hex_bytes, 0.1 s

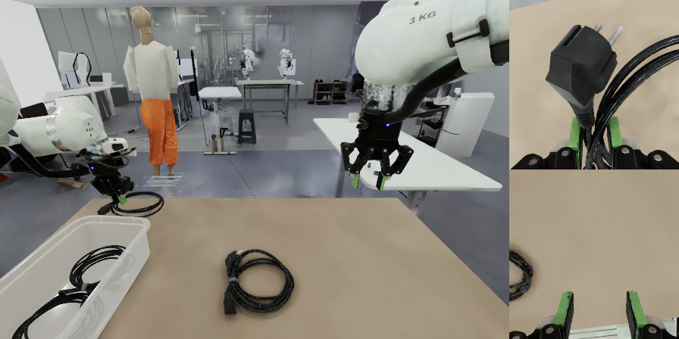R 255 262 471, 0 100 0, 99 0 -15, 44. L -460 444 685, 12 99 4, 98 -11 -19, 20. Camera 507, 0 43 90, 100 0 0

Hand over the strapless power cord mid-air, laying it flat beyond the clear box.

7F681280180080080077C8047D7800800800800FFF
